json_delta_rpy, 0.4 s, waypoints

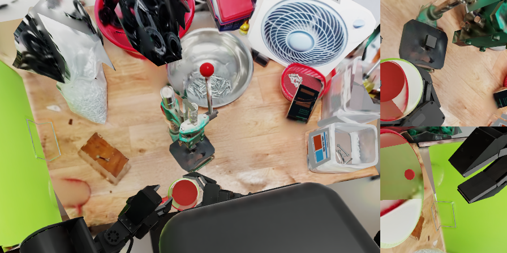R 174 68 134, 34 91 -22, 94 -35 0, 90. L 175 116 230, 37 -53 -77, -82 -57 0, 39. Camera 164 40 950, 25 -5 -97, -21 -98 0

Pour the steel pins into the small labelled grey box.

{"right": {"position": {"x": -1.4, "y": 3.0, "z": 2.9}, "rotation": {"roll": 0.6, "pitch": -0.3, "yaw": 0.4}, "grip": 0.64}, "left": {"position": {"x": 0.1, "y": 0.1, "z": 0.0}, "rotation": {"roll": 0.1, "pitch": 0.0, "yaw": 0.0}}}
